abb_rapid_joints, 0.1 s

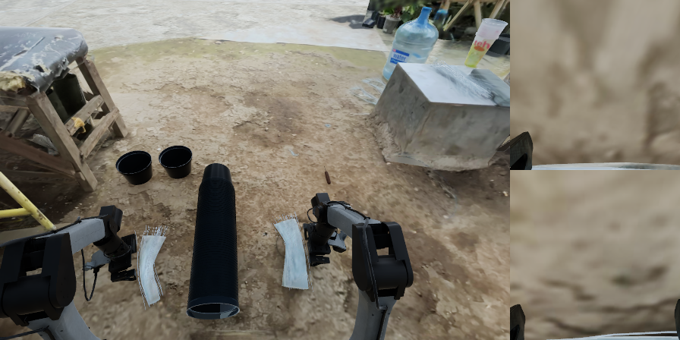R joints 4 116 76 -49 -7 93, 362 -261 14, 0 12 -99, -100 -2 0, 98. L joints 11 106 61 -45 7 -95, 307 352 14, 3 -12 -99, 96 28 -1, 97. Camera -73 -35 861, 70 -2 -71, -1 -100 3
T_ROB_R: MoveAbsJ [4.3,116.3,76.1,-49.5,-7.0,93.5], vmax, fine, tool0;
T_ROB_R: g_MoveTo 97.8;
T_ROB_L: MoveAbsJ [11.4,105.6,61.1,-45.1,6.9,-94.9], vmax, fine, tool0;
T_ROB_L: g_MoveTo 97.4;

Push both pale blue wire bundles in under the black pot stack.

T_ROB_R: MoveAbsJ [7.9,116.2,76.4,-49.6,-7.3,97.1], vmax, fine, tool0;
T_ROB_R: g_MoveTo 98.2;
T_ROB_L: MoveAbsJ [8.0,106.7,63.1,-46.3,7.0,-96.9], vmax, fine, tool0;
T_ROB_L: g_MoveTo 97.7;
